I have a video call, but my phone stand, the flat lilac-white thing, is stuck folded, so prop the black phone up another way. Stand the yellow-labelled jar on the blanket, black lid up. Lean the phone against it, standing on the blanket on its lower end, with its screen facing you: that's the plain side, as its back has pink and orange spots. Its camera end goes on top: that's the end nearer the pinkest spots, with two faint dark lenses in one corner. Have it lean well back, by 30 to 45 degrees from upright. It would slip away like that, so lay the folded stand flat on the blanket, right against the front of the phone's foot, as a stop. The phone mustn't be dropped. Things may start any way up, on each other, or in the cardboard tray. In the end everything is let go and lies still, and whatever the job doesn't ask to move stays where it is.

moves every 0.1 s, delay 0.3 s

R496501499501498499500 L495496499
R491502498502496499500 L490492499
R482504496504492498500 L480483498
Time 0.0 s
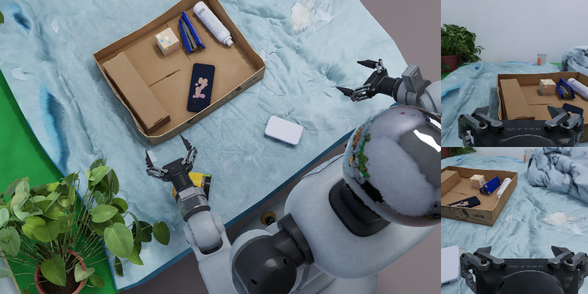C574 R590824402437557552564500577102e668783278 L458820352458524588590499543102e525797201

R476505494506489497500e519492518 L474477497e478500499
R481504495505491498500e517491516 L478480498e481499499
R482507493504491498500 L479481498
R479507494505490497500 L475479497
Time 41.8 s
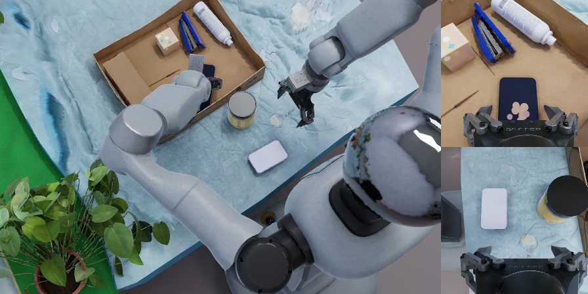C574 R548835373477597488451500587101e615687395 L486859414506586550599501486092e454727319

L500504502
L500504502
L500504502
L500504502
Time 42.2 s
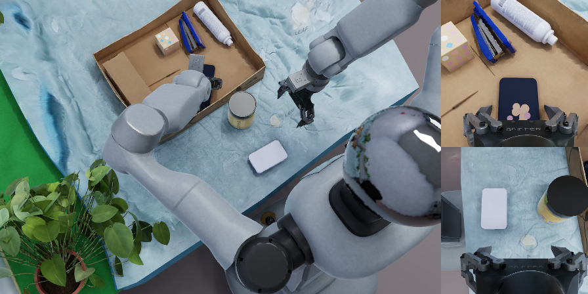C574 R548835373477597488451500587101e615687395 L486861415506586550599501486092e455728320

L500505502
L501506501
L500500500
L500500500500500500500
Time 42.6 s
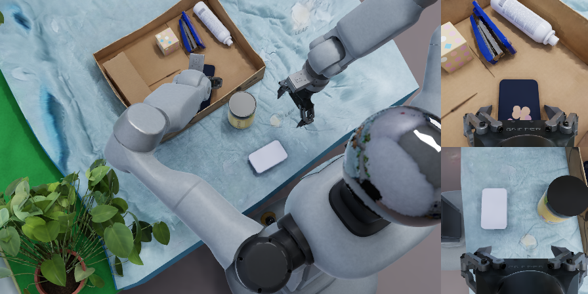C574 R548835373477597488451500587101e615687395 L486861417506586551599501486092e456729321

hold
hold
hold
hold
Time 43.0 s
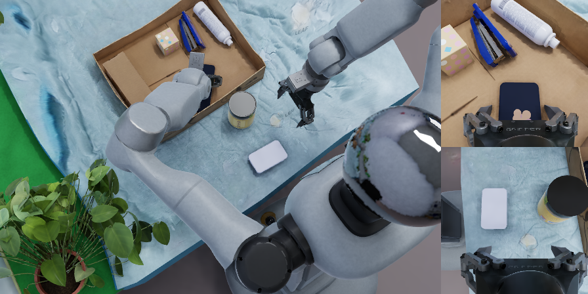C574 R548835373477597488451500587101e615687395 L486861417506586551599501486092e456730321

L500500492499500500489
L500500486498500500489
L500501489498500500460
L499502494499500500460
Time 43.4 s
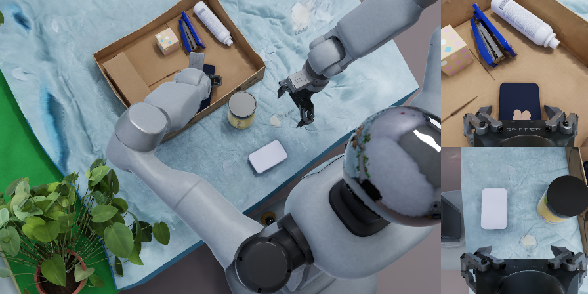C574 R548835373477597488451500587101e615687395 L486861417506586551599501486089e456729321

L500503496499500499460
L500503496499500499460
L500503496499500500460
L500503496499500500460
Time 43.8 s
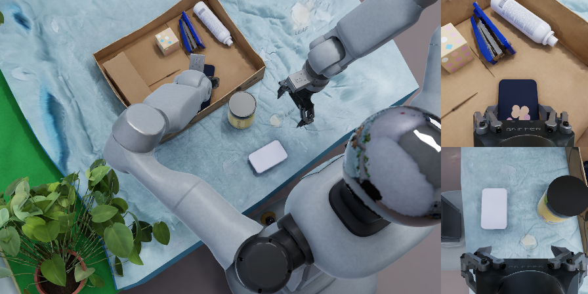C574 R548835373477597488451500587101e615687395 L486860415506586551599501487072e455728320

L500503496
L500503496
L500503496
L500503496
R498499501501499502500 L499500497
R496497502503499503500 L499498498
R492493503506498507500 L497488501
R489489503509496510500 L496479504
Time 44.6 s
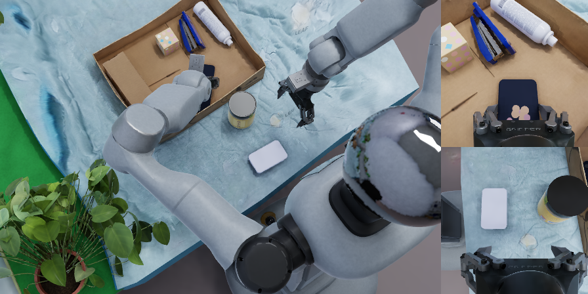C574 R548835373476596488450499587101e616687395 L486860415506586551599501486072e455728320

R489488502509496511500 L495467510
R488487502509496512500 L495460514
R493492501506498508500 L496468514
R493492500507498508500 L498470510503499497490
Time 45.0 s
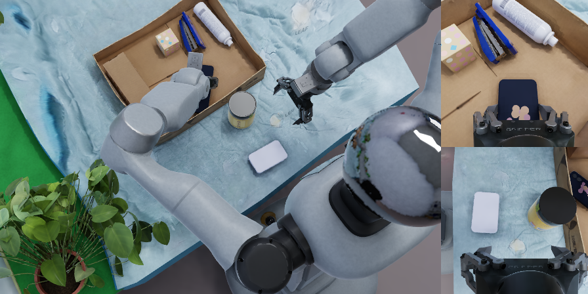C574 R544832375466594496448484584101e619686395 L485857414506587548599501486072e454725319

R487488504510496512500 L499467505502498494490e488489483
R487487501510496513500e517512504 L499463505505496490490e483492475
R488487502510496513500e516515506 L504467502506495486490
R488488500510496513500 L505474495505494484490
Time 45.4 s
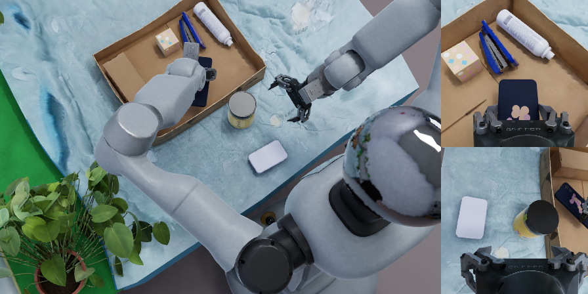C574 R539827377452587506448466578101e623687394 L484846416508587549599498487072e452719315

R488488502510496513500 L505472497506494484490
R489489502510496513500 L505471498507494484490
R489489503510496513500 L505471497507494483490
R489490502510496512500 L505472496506494483490
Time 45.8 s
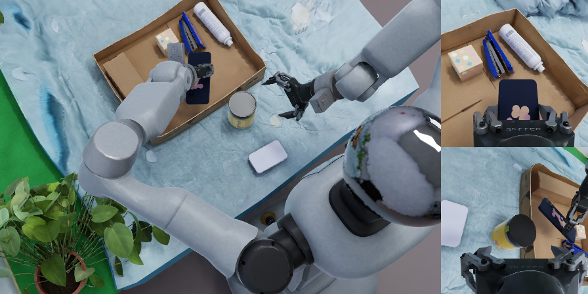C574 R531819379432572517453440565101e628693397 L485835413523580555597475495072e444718302

R489490503511497512500 L505474496506494483490
R488490504511496513500e502527510 L506473497507494483490
R489491504510496513500e503527510 L504474496506494484490
R489490508510497513500 L504473495506494484490
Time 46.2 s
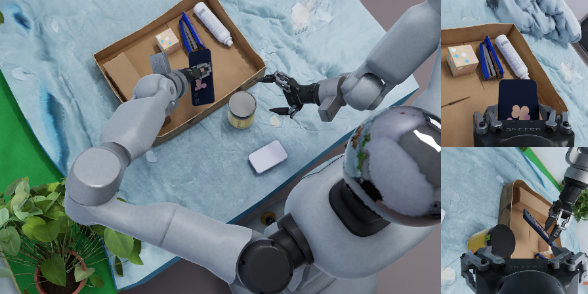C574 R525813381418553523463422550101e628700400 L487825410537568563588452501072e438721290

R487489506511496513500 L504472496506494483490
R486489506511496513500 L504473495506494483490
R486489505511496513500 L504473495506493484490
R486489506512496513500 L504473495506493484490
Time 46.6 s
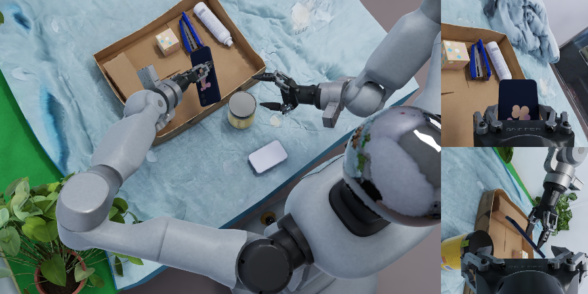C574 R520807382408531524478409534101e627710404 L489817406546554571573432505072e434725279

R486489506511496513500 L505472495507494483490
R485488506511496513500 L504473495507494483490
R485487506512496513500e500528503 L503474494506494484490e499502487
R487490505510497511500e506526502 L503474494505495485490e499500490
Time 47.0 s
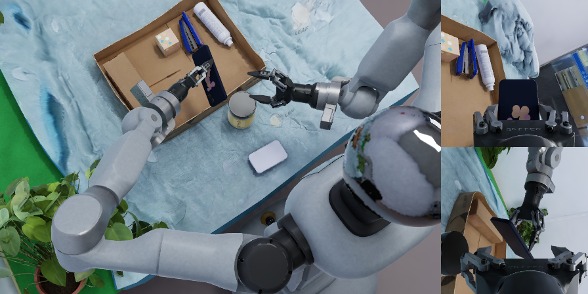C574 R515801383403512522493402520101e624719407 L491809403549539578556417506072e432729271

R491493507507499509500 L502478495505496488490
R492493504506498507500 L501482497504496490490
R495497502503499504500 L501488500503497495490
R497498502502500502500e510510499 L500487501503498496490
